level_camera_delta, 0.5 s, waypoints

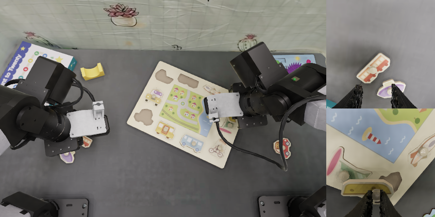R 191 566 172, -8 98 18, -14 -19 97, 10. L -200 546 97, 7 100 2, 25 0 -97, 31. Camera 627, 1 96 29, 100 -1 0

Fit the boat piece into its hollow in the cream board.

R437497545502470489490 L479512502502486496501
